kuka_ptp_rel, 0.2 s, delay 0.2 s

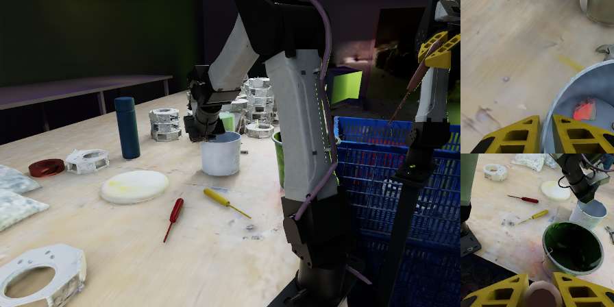R joints 125 74 82 -80 64 57, -11 -37 327, 66 63 -41, 74 -64 21, 17. L joints -19 109 71 -5 8 4, 477 126 99, 64 -35 -68, -46 -89 4, 9. Camera -124 629 342, 65 -68 -35, -72 -69 0

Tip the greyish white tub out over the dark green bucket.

R: GRIP(2.2)
L: PTP_REL {A1 -0.01, A2 -1.30, A3 2.51, A4 -4.95, A5 -0.02, A6 0.00}
L: GRIP(0.0)
